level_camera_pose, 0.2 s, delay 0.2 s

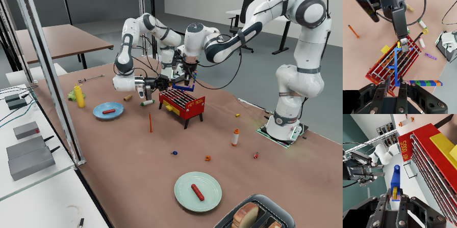R 10 560 1199, 100 1 8, -4 92 39, 22. L 91 526 1136, -5 92 38, 18 -37 91, 22. Camera 806, 0 55 84, 100 0 0
R502640550600501508496592539022 L523631534495592538518463591022

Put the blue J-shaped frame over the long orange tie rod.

R502640550600504509492590543000 L520631533497590543516458589022
